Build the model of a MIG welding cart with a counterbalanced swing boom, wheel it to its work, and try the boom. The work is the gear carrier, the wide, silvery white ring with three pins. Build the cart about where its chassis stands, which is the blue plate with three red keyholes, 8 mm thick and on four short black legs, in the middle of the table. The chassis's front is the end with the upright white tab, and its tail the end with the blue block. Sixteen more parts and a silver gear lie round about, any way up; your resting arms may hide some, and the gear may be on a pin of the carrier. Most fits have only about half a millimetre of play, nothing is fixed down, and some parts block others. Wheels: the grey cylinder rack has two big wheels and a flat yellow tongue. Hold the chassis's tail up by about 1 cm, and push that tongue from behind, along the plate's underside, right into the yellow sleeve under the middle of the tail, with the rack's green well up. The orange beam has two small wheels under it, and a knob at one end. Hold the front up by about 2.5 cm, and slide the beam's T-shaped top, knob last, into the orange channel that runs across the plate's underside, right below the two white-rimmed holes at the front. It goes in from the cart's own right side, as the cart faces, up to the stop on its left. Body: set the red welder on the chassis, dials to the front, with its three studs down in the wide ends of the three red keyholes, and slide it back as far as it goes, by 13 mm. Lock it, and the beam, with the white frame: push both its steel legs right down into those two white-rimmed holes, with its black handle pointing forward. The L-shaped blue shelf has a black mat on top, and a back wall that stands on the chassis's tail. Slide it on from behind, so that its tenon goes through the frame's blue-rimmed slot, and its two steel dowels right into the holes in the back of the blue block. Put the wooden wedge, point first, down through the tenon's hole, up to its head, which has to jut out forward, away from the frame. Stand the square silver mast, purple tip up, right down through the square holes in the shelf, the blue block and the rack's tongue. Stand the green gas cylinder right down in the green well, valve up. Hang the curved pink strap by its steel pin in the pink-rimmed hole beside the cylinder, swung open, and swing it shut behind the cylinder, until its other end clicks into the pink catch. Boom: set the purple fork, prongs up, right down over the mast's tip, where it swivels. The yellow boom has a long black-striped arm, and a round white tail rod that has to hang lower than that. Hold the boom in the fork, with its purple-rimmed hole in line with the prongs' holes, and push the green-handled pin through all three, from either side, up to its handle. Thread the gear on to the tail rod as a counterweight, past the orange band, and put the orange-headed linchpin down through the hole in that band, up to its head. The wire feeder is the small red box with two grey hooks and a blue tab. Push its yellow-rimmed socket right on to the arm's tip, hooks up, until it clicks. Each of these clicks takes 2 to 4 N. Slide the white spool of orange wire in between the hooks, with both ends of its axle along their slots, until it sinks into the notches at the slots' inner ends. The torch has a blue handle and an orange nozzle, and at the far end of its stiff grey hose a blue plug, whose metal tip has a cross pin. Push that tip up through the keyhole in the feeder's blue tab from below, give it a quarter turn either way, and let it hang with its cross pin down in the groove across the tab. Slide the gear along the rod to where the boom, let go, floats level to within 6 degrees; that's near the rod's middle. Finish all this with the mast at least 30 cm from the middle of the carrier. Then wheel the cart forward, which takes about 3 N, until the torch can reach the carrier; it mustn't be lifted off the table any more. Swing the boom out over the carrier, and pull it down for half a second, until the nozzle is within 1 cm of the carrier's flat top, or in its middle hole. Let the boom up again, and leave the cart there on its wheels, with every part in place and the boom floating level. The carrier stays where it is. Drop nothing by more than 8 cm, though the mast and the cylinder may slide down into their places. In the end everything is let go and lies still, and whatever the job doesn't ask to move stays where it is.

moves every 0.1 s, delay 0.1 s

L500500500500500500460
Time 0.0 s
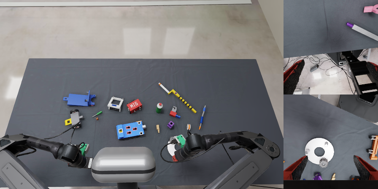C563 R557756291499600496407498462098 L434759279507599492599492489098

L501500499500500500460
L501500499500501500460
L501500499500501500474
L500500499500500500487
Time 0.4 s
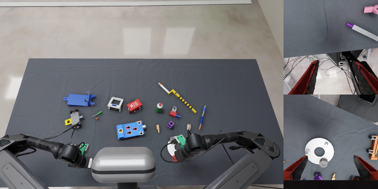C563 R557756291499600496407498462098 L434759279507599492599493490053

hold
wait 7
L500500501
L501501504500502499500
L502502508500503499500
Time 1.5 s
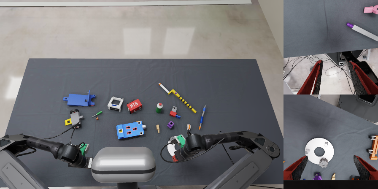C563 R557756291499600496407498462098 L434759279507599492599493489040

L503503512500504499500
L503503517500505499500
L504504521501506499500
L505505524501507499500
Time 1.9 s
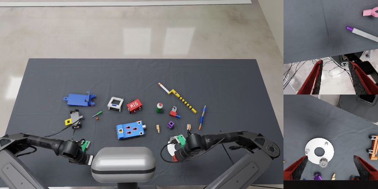C563 R557756291499600496407498462098 L434760284506600493598492483040

L506507526501509498500
L505508529501510498500
L504508532501510498500
L503509534502510499500
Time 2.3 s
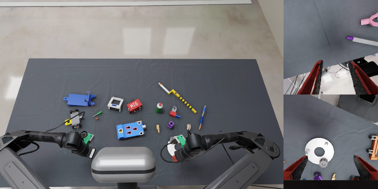C563 R557756291499600496407498462098 L435763294507600493595491469040

L502510536502511499500
L500511536502512499500
L499511538502512499500
L497512538502513499500
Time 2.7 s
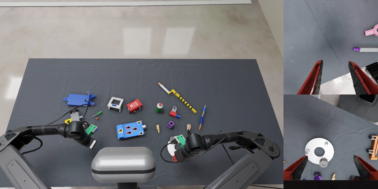C563 R557756291499600496407498462098 L434766308507600495588492452040

L495513539502513499500
L493514538502513500500
L491514537502513500500
L491514536502513500500
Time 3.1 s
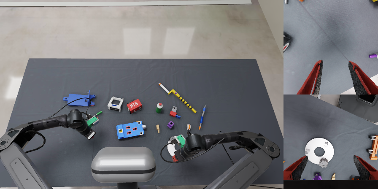C563 R557756291499600496407498462098 L430771323506600497576494435040

L488514535502512501500
L487514534501513501500
L487514532501513501500
L486513530501512501500
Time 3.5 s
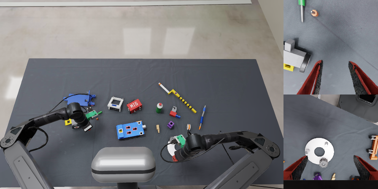C563 R557756291499600496407498462098 L424777336503600498561496421040

L485513527501512501500
L484512525501511502500
L485512522501510502500
L486511520501510501500
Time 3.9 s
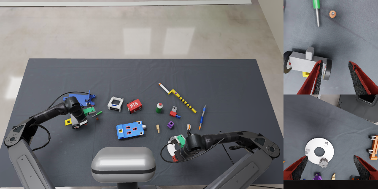C563 R557756291499600496407498462098 L417781347500600498547499412040

L486510518501510501500
L486509516500508502500
L489508513500507501500
L492507511500506501500
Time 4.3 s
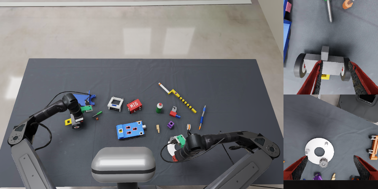C563 R557756291499600496407498462098 L410785353498600499534500406040

L493505509500505501500
L495504507500504501500
L498502504
L500501502
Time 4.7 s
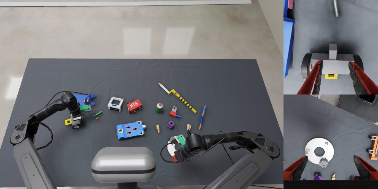C563 R557756291499600496407498462098 L407786355496600499529500404040

L501501502
L501501502
hold
hold
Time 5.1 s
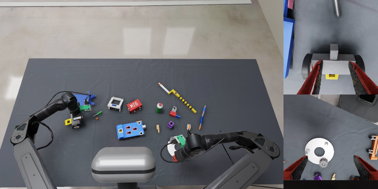C563 R557756291499600496407498462098 L407787356496600499528500404040

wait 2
L501506501501500499500
L502512501
L502515501500501499500
L502512500
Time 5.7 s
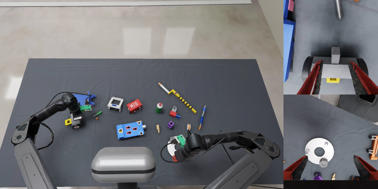C563 R557756291499600496407498462098 L408789357497600500528501404040

L501512500
L500514500
L500516499
L501512498
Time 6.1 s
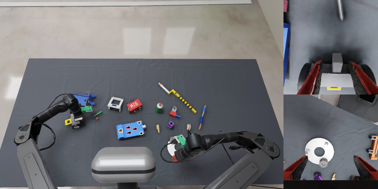C563 R557756291499600496407498462098 L408794357498600500527501404040

L501508499
L500506500
L500503500
hold
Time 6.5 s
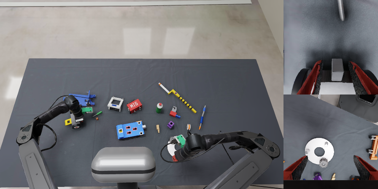C563 R557756291499600496407498462098 L408797357498600500527500404040

L500500500501500500460
L500500500501500500460
L499500500500500500474
L499500499500500500486
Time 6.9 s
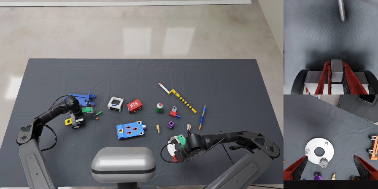C563 R557756291499600496407498462098 L408797357497600500527501404014

L499500499500500500486
L499500500500500500486
L500496500
L500492500
L500481500
L499472501
L495462504
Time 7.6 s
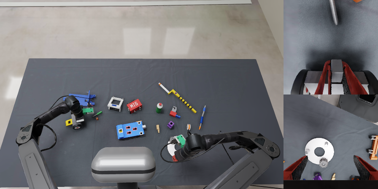C563 R557756291499600496407498462098 L410795355499600499526499403014

L494459506
L495471505
L496485505
L497494503
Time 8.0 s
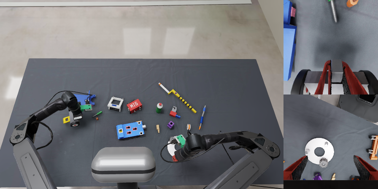C563 R557756291499600496407498462098 L409785356499600500526500403014

L497495502
L497495502
L497495502
L498496502
L498497501
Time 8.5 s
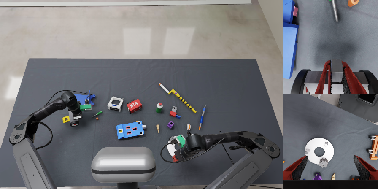C563 R557756291499600496407498462098 L409784357498600500526501403014

hold
hold
hold
hold
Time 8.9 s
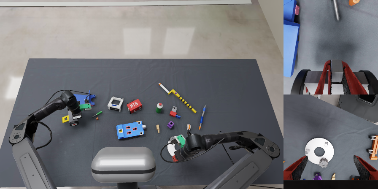C563 R557756291499600496407498462098 L408784357498600500526501403014

hold
R502504504503499501494 L505496501500497499490
R504509507505498501494 L509492502500495498490
R506511507506499502500 L512489503500495497490
R504508504504499501500 L510492503500497498490
R503507504504499501489 L511493503501496498490
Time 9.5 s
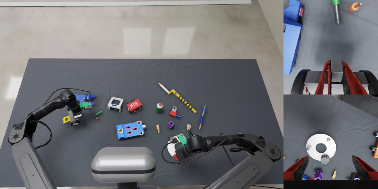C563 R558759294498600503408499461092 L410781357500600500533500406014

R501508507506498502489 L514492504500494497490
R501509508507498502494 L517490504500495496490
R501509507507498502500 L517490505501495496490
R500508507506498502500 L516490505501494497490
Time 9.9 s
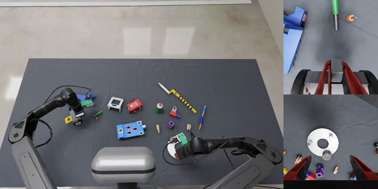C563 R559762297496599512409501458082 L414778357504600499541498409014

R501506503504499501500 L511494504501496498490
R499505505504499501489 L513494504501497497490
R497505507506498502489 L516493504500495496490
R497506508507498502493 L518491504500494496490
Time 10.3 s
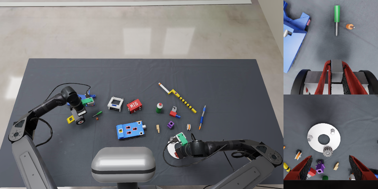C563 R559764300494598518410502457078 L416776358506600500547497412014

R498507507507498502500 L518491505501494496490
R497507508507498502500 L517491505501494496490
R498504504504499501500 L512495503500497498490
R497504504504498501491 L514495503500497498490
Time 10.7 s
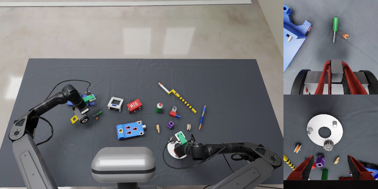C563 R557766304491595529411505455072 L421773360511599501556495417014

R495504507507498501491 L516494504500494497490
R494505508507498501495 L518492504501494496490
R493505507507497502500 L518492505501494496490
R493505508507498502500 L517492504500494496490
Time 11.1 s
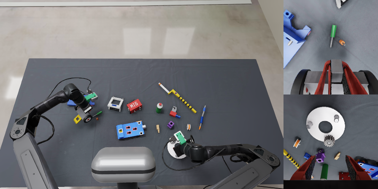C563 R556768308488592538412508453064 L426770361514599502563493423014

R493505507507498502500 L518493504500494496490
R492504508507497501500 L519492504501494496490
R490504508507497501500 L519492504501493496490
R490504509507497502500 L519492504501494496490
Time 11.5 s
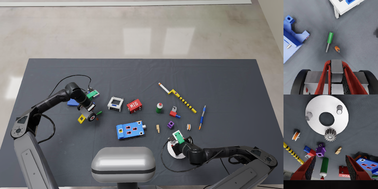C563 R553769312486587547413511452064 L431767362518598504571490430014

R491504508507498502500 L518493504501495496490
R492504508507499501500 L518494503500494496490
R490504509507498501500 L519494503500494496490
R489504510508498501500 L520493504501494496490
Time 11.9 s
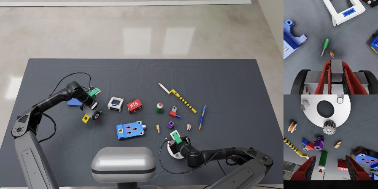C563 R550770315482581556414515451064 L436765363522597506577487438014

R490504510508498501500 L520493504501494495490
R490504508506498501500 L518494503501495496490
R490504509506499501500 L517494503500494496490
R489503510508499501500 L519494503500494496490
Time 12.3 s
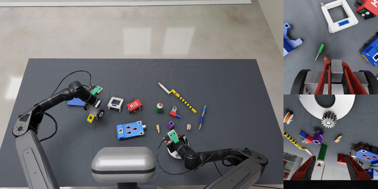C563 R546770319480574564415519451064 L441763365525596509583483446014

R487503510508498501500 L520493504501494496490
R488503510507498500500 L520493504501494496490
R489502509507499500500 L519494503501495496490
R488502509507499501500 L518495503501495496490
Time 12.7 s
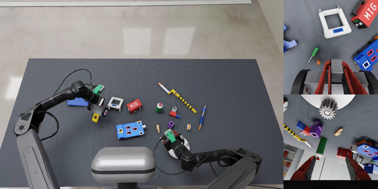C563 R542771324478566571416524452064 L447760366529595512587479455014

R487502509507499501500 L518495503500495496490
R487502509507499501500 L518495504501494496490
R486502509507499501500 L519494505501494496490
R487502509507499500500 L519494503501495496490
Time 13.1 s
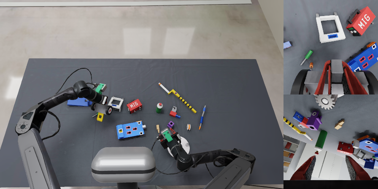C563 R538770328476558578416528454064 L451759367531594515590476464014

R491501506505499500500 L515496502501497497490
R490501506505499501500 L514497502501497497490
R489500508506499500500 L515496503500495497490
R486501508506499500500 L517496503500495496490
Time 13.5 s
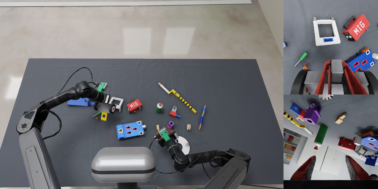C563 R535770331476551582416532456064 L455758368533593518592473471014

R485500508507499501500 L519495503501495496490
R486500509507499501500 L518495503501495496490
R488501507505499500500 L516496502501497497490
R488499507506500500500 L516496503501496497490
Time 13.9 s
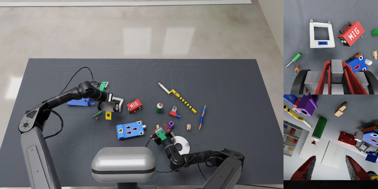C563 R530770334475543587416535458064 L459756369535592520593469479014

R486498507506500501500 L517496502501495496490
R485500507506499501500 L518496502501496496490
R485499508506499500500 L518496502501496497490
R486499508506500500500 L517496503501496497490
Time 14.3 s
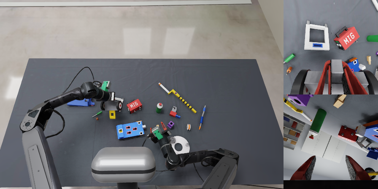C563 R526769337474536590416538461064 L463755370536590523593467486014

R484498508507500500500 L518496502501496496490
R489500505504499500500 L514497501501498497490
R489500504503499500500 L513498501500498497490
R489498506505500500500 L514498502500496497490
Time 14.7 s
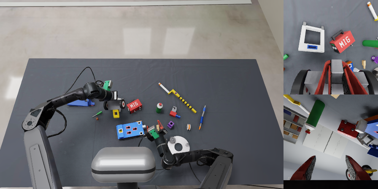C563 R521768339474529592416541463064 L467754371537589526593464492014

R486497507506500500500 L516497503501496496490
R484498507506500501500 L517497502501497496490
R484497507506500501500 L516498501501496497490
R484498506506500500500 L517498501501496497490
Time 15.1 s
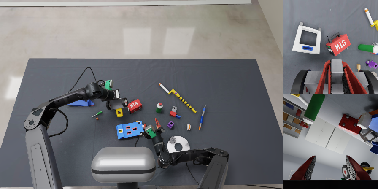C563 R516767343474521594416544468064 L470754372538588529592461500014

R485498506505500500500 L517498500500497497490
R485498506505500500500 L516498501500497496490
R485496506505500500500 L515499502501497496490
R484496505505500500500 L515499502501497497490
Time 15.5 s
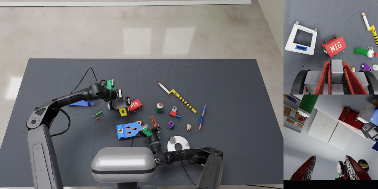C563 R511765345475514596416546471064 L474753373538587532591458506014

R485496505505500500500 L515500500500497497490
R486496505504500500500 L515501499500497497490
R487497505504500500500 L514501500500498497490
R488496504504500500500 L513501499500499497490
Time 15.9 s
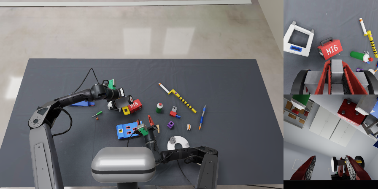C563 R507764347475508597416548475064 L477752374538586535589456511014

R489497504503500500500 L513501500500498497490
R490497503503500500500 L511501500
R493498503 L511501500500499498490
R493498502502499500500 L510501500
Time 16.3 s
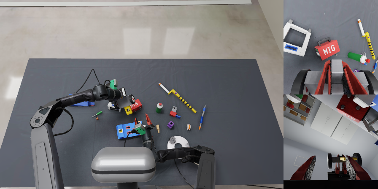C563 R503763349476504597416549477064 L479752374539585536588454514014

R493498502 L510501500500499498490
R494497502502500500500 L509502499
R494497502 L509502499500499498490
R494497502502500500500 L508501500
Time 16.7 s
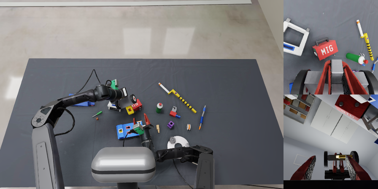C563 R501763349475502597416549477064 L481752375539585537587453516014

R494497503 L508501500
R495497503502500500500 L509501499501500498490
R496497502 L508501500
R496498501 L507502500500500498490
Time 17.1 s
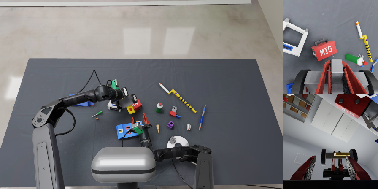C563 R499762350475501597416549478064 L481752375538584538586453518014

R496498501501500500500 L508501499
R496498502 L508501499
R497498502502501500500 L508501499500500499490
R497498502 L508501499
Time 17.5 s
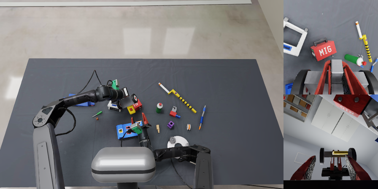C563 R498761350475500597416549479064 L482753375539584538586452518014

R496498501 L508501499500500498490
R497499501 L507501499
R497499502501500499500 L506501500
R498499502 L506501500500500499490
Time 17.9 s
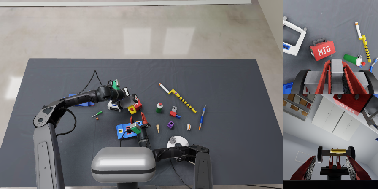C563 R497761350475499597416549479064 L483753375539584538585452519014

R497498502 L507501500500499498490
R497497502502500500500 L507501500
R497498501 L506501499
L504501500
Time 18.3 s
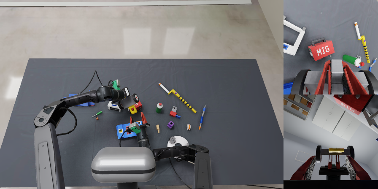C563 R497761351476497597416550480064 L484753375539583539585451520014

L504501500
L504501500
L503500500
L503500500
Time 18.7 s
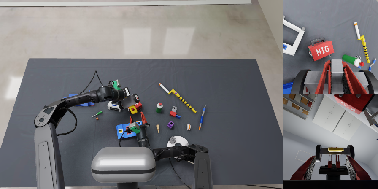C563 R497760351476497597416550481064 L484753375539583539585451520014

hold
hold
hold
hold
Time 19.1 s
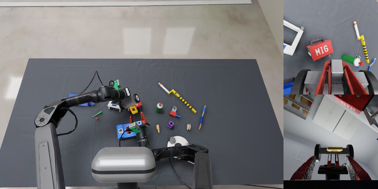C563 R496760351476497597416550481064 L485753375540583539584450520014

hold
R497500504
R495501507
R494501508
R494502508
R495502507
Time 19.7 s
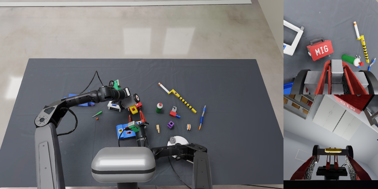C563 R495761353476496597416551481064 L485753375540583539584450520014

R496501506
R497500506
R498500506
R499500506
